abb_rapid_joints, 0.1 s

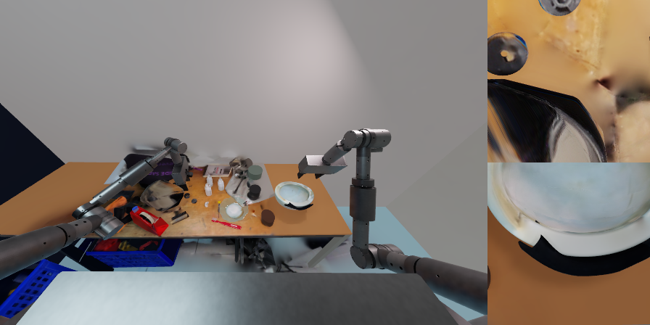R joints 128 -104 -69 -112 0 120 3, 555 -318 365, 41 0 -91, 0 -100 0, 78. L joints 41 91 -77 -64 -33 100 49, 645 345 192, 0 -1 -100, -99 -16 0, 69. Torso joints 312. Base. Camera 83 -1 832, 77 0 -64, 0 -100 1
T_ROB_R: MoveAbsJ [127.7,-103.6,-68.5,-112.2,-0.1,119.7,2.8], vmax, fine, tool0;
T_ROB_R: g_MoveTo 78.0;
T_ROB_L: MoveAbsJ [41.4,90.7,-76.7,-64.3,-32.6,99.6,48.6], vmax, fine, tool0;
T_ROB_L: g_MoveTo 69.3;
Set_torso [312.0];
Set_base [0.0,0.0,0.0];

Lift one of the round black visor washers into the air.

T_ROB_L: g_MoveTo 67.7;
Set_base [9.7,-0.7,0.0];
